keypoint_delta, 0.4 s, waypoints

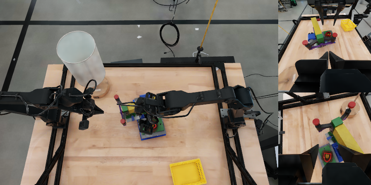R -1 855 255, -49 87 6, 17 2 99, 52. L -181 833 269, 76 65 -2, -3 1 -100, 0. Camera 1049, -1 92 40, 100 1 0

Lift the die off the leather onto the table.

R603607462447465532470463538 L500500500500500500500500500
